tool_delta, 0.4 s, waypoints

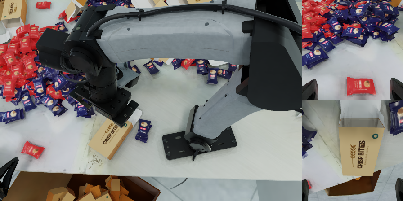R -108 484 198, -11 98 -14, 85 2 -52, 94. L -356 512 98, 30 35 88, 95 0 -33, 79. Camera 610, 0 90 43, 100 0 0

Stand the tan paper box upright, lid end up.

R501505504497499503499 L476568508493519503495
